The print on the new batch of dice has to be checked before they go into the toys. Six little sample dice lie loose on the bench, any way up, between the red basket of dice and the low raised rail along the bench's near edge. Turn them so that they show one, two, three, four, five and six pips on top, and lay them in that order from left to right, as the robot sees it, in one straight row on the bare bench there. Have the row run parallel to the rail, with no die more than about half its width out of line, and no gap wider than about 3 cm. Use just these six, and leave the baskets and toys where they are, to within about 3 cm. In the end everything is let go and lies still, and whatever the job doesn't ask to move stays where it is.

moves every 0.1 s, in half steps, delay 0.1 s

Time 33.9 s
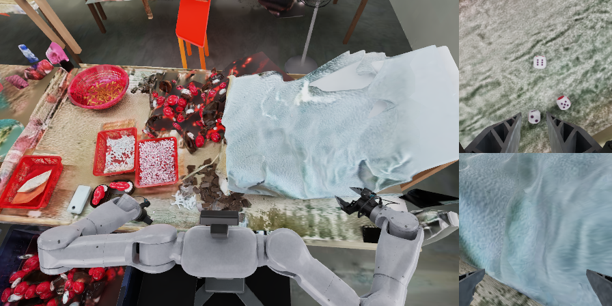C560 R625740341463559572589499546078e602694233 L396812330505600508584500445020e377687277

L497478497523498486500
L497484497539498475500
L487492479539498473500
L483496480541496474500
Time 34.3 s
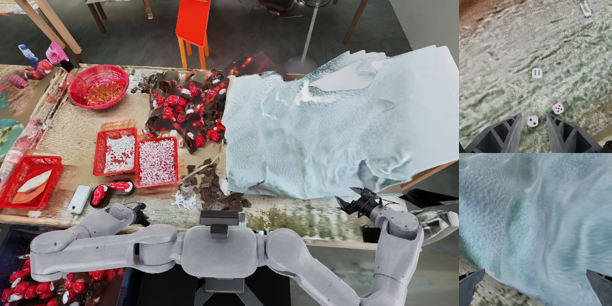C560 R625740341463559572589499546078e602694233 L397808331519594529584500445020e379681273

L483502480541496474500
L486506481539498473500
L489512485527498483500
L492516488515498489500
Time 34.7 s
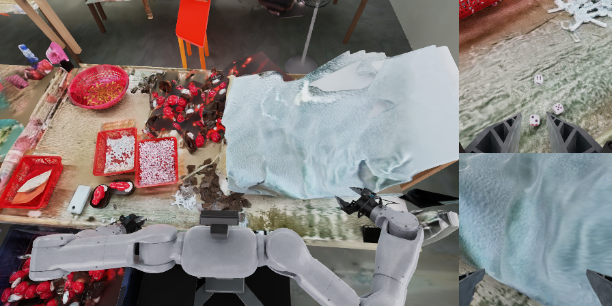C560 R625740341463559572589499546078e602694233 L396807329535575556584501446020e379682273

L497508497507500494500
L495506496
hold
hold
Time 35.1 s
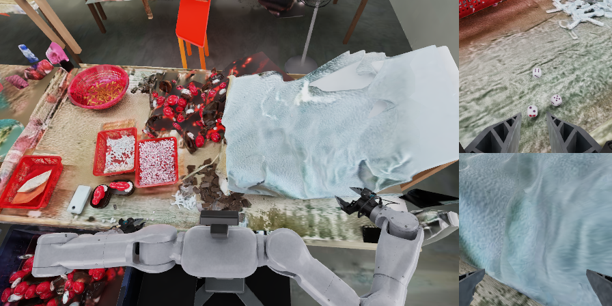C560 R625740341463559572589499546078e602694233 L395808328538571559584500446020e378685275

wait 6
L507506509
L512512518
L510516517
L505520513
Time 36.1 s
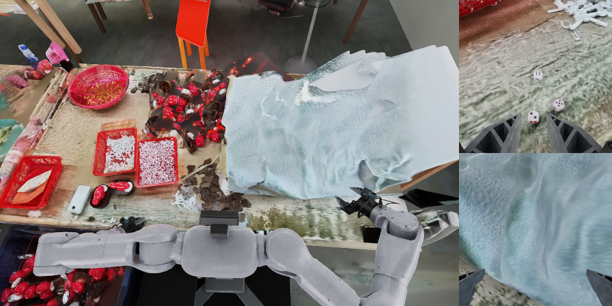C560 R625740341463559572589499546078e602694233 L396810330538571559584500446020e378687275

L501516507
L501512503
L498506499
L501504498
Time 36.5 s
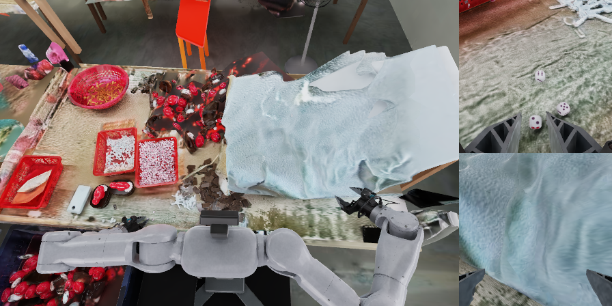C560 R625740341463559572589499546078e602694233 L397813331538571559584500446020e377690277

L499500497500502500480
L499500497500502500480
L498500499500500500494
L500500500500500500494
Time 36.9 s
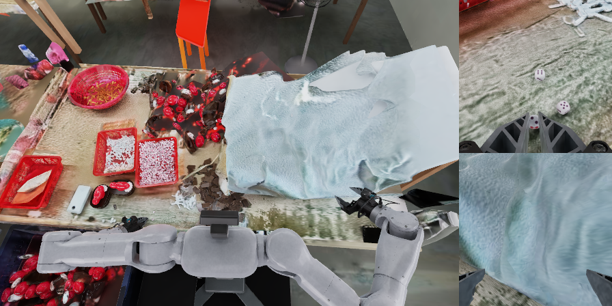C560 R625740341463559572589499546078e602694233 L397813331538571559584500446007e377689277

L500500500500500500494
hold
L500486500504504506494
L501472498506510511494
L500472500518530534494
L499480502529548554494
L504486500532554559494
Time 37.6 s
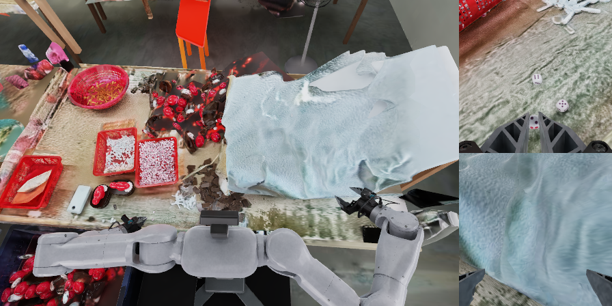C560 R625740341463559572589499546078e602694233 L396809331535572560571521433007e378686275

L504488500532556563494
L506492496529556564494
L504494495526556563494
L504496495523558564494
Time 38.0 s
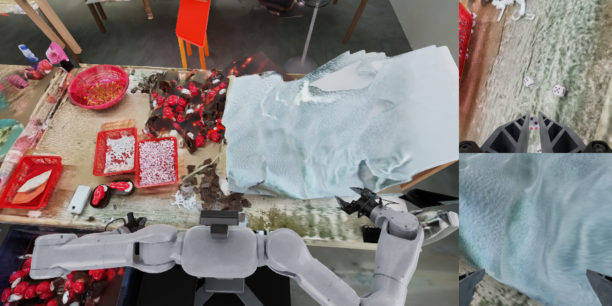C560 R625740341463559572589499546078e602694233 L396807331526573564517561423007e379683273

L503496497524558567494
L507498499522558566494
L510500498519558564494
L508502497518558566494
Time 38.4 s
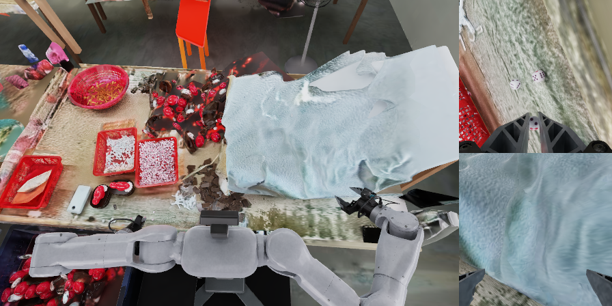C560 R625740341463559572589499546078e602694233 L396807331517573567451565442007e378682274

L506504496515556567494
L509508495513556568494
L510508498513558568494
L508510497509548556494
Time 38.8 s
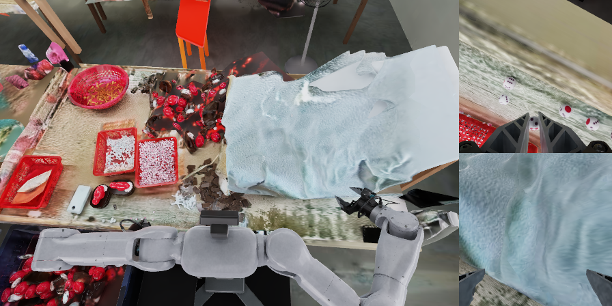C560 R625740341463559572589499546078e602694233 L395807331508572569407529480007e378685278

L506514496506538548494
L505518498503524529494
L505520498500510511494
L503514499
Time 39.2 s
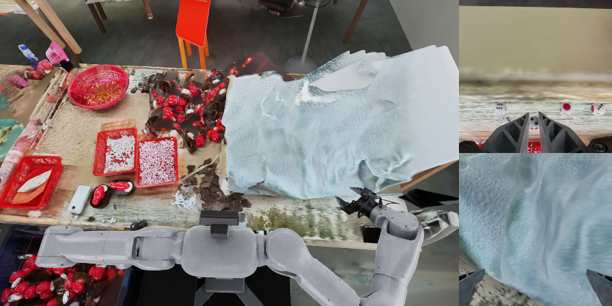C560 R625740341463559572589499546078e602694233 L396810331504571571400501504007e377689280

L503510499
L503506499
L503504499
L503502499500502500514
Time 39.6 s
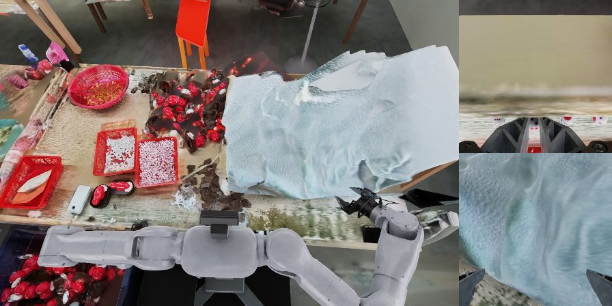C560 R625740341463559572589499546078e602694233 L396812331503571571400500505007e377691280

L501502498500502500514
L501500498500500500509
hold
L503500499
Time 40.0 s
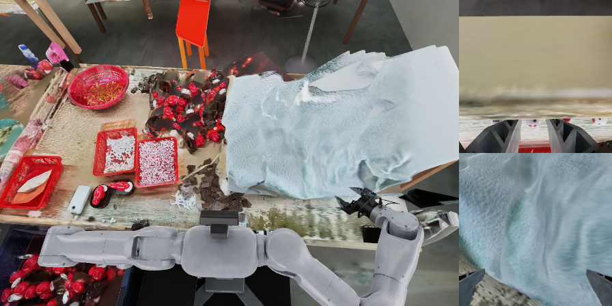C560 R625740341463559572589499546078e602694233 L396812331503571571400500505019e377691280

L505500498
L505500498
L505500498
L504500500
L504500500
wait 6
L502488501495498496500
L501474503490496492500
L502470516473478478500
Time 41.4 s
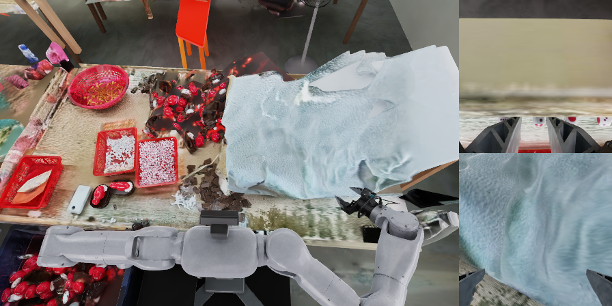C560 R625740341463559572589499546078e602694233 L397811330505573568400503504019e377688280

L505476524453462463500
L511472541449456461500
L507474544447454467500
L511478546446450473500
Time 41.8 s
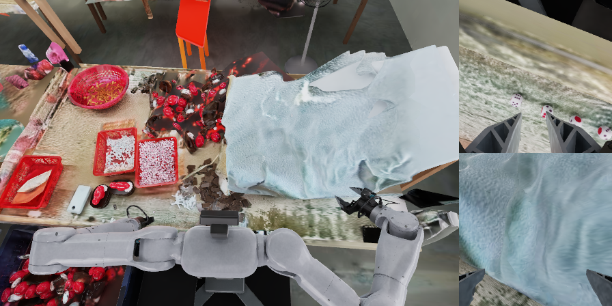C560 R625740341463559572589499546078e602694233 L399809331511592538408523470019e379680277

L508484549444448479500
L512492549444450483500
L510498548445450487500
L512504538462464493500
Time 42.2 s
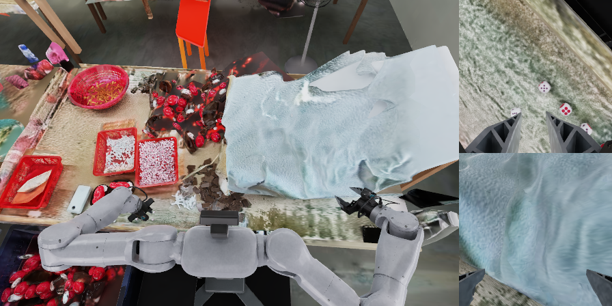C560 R625740341463559572589499546078e602694233 L401807336517598498431510428019e377690281

L510510532478478495500
L503506514488488497500
L500502511
hold
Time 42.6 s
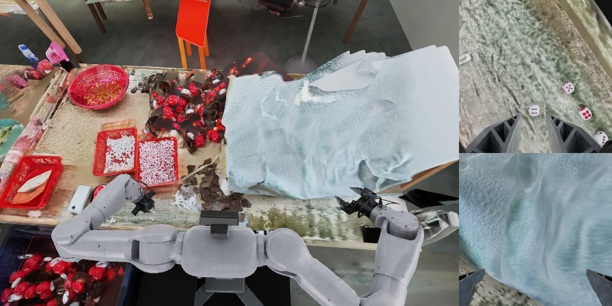C560 R625740341463559572589499546078e602694233 L403808341522596485442500418019e377702287

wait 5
L506506496
L510514491
L511520489
L508522492
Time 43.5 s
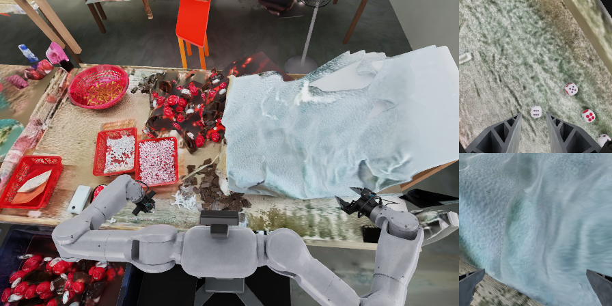C560 R625740341463559572589499546078e602694233 L403810341522597486443500418019e377703287

L503516497
L500512496
L499508497
L500506496
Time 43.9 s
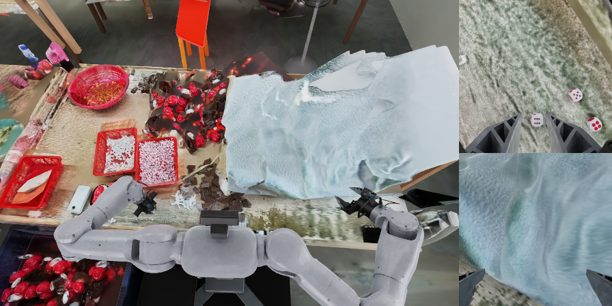C560 R625740341463559572589499546078e602694233 L404812340522597486443500418019e377704288

L499502497499500502480
L499500497499500502480
L502500496500500500494
L501500498500500500494
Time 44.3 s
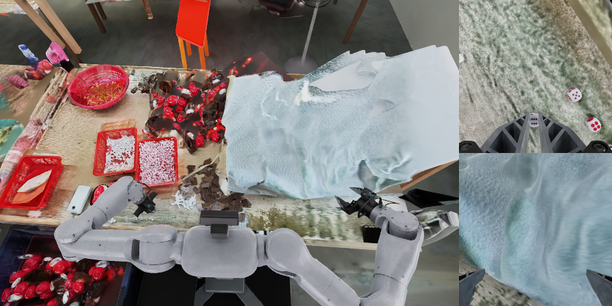C560 R625740341463559572589499546078e602694233 L404812340521597485443500417007e377704288

L501500498500500500494
hold
L503486493500496500494
L505472489500490500494
L514476471500460500494
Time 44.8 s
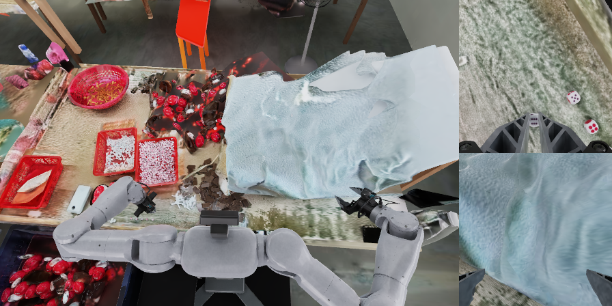C560 R625740341463559572589499546078e602694233 L404810340522597486446500416007e377702287

L526486454502434501494
L522500442497440501494
L518508447496452500494
L511516468496472498494
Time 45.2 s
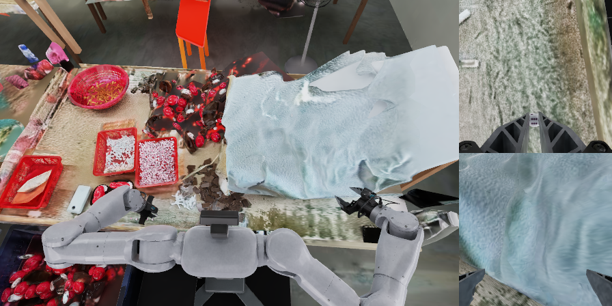C560 R625740341463559572589499546078e602694233 L409808333525597497485501401007e377692282

L507522479498488499494
L503518493
L501510492
L499506497
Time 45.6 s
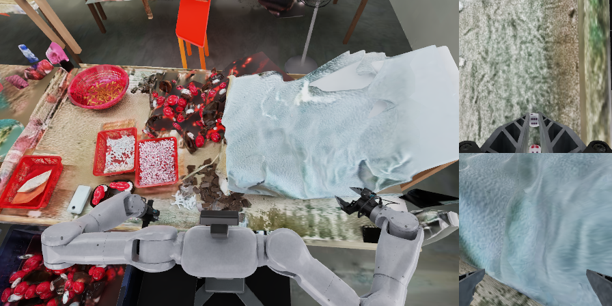C560 R625740341463559572589499546078e602694233 L410811330526597499494501400007e377691281

L499504497
L502504496498500499514
L500504496498500499514
L499502497500500500510
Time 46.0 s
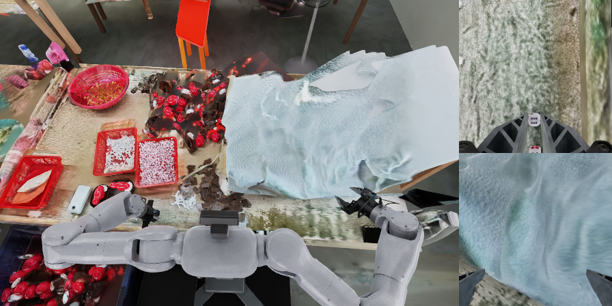C560 R625740341463559572589499546078e602694233 L410812330526597499495500400014e377691282

hold
hold
L502502496
L502502496
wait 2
L498486495499494502500
L493470495498486504500
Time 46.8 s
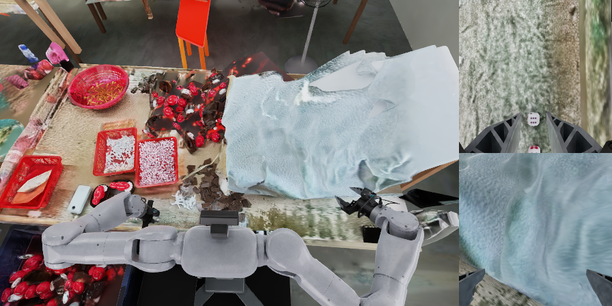C560 R625740341463559572589499546078e602694233 L410812329526597499496500400020e377690281

L479466489497452507500
L466472483498422510500
L458480471496412509500
L457484469497410507500
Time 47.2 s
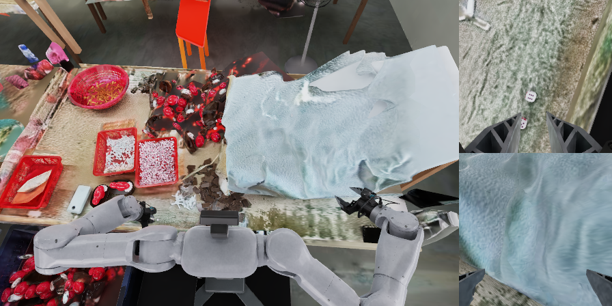C560 R625740341463559572589499546078e602694233 L405806327520598507538499407020e379682277

L456486471500410504500
L458488471504410502500
L458490471506410500500
L461490473510412498500
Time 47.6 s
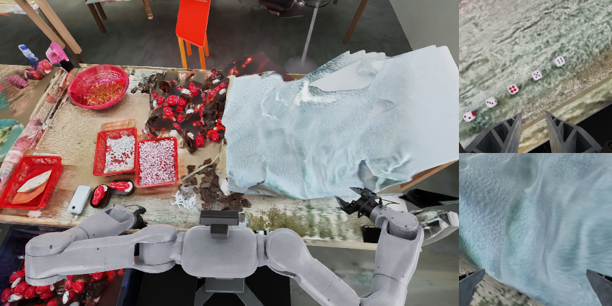C560 R625740341463559572589499546078e602694233 L397803322509598519588501453020e381674270

L472494479508436497500
L480496485506458496500
L492496494503480497500
L497498497
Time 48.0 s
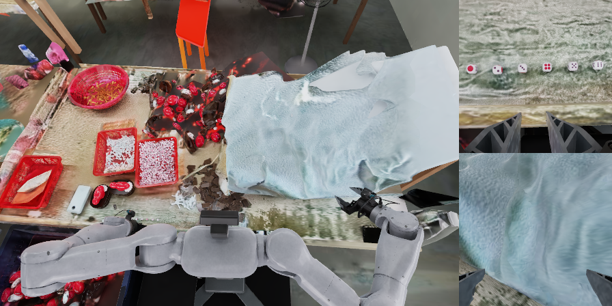C560 R625740341463559572589499546078e602694233 L391802318502597526600500493020e383671265

hold
hold
hold
hold
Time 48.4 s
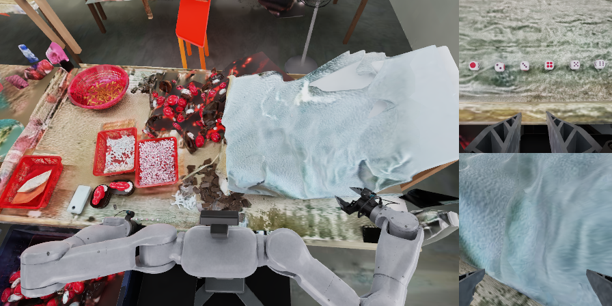C560 R625740341463559572589499546078e602694233 L391802318502597526600500494020e384671264

hold
hold
hold
hold
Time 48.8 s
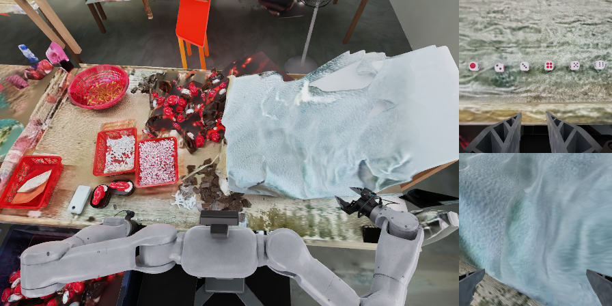C560 R625740341463559572589499546078e602694233 L391802318502597526600500495020e384671264

hold
hold
hold
hold
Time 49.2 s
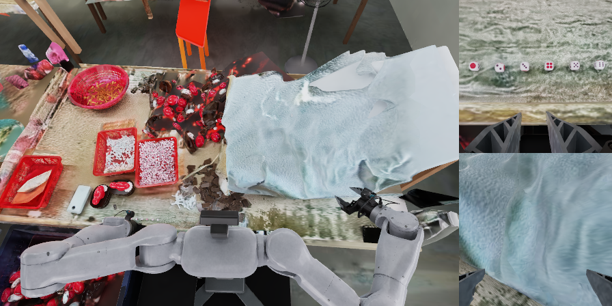C560 R625740341463559572589499546078e602694233 L391802318502597526600500495020e384671264

done
